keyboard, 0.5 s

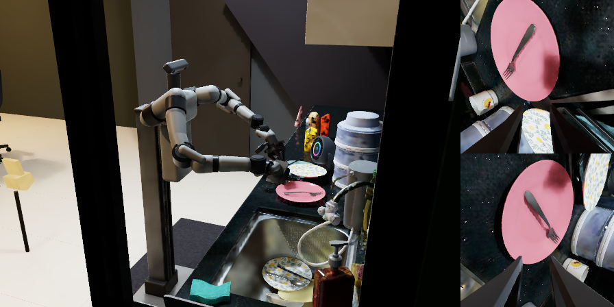R 234 709 1601, 44 71 55, 44 -71 55, 27. L 247 710 1823, 38 74 -55, -43 67 60, 28. Base. Camera 827, 0 34 94, 100 0 0

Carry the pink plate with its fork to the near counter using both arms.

B 13 -2 0.0
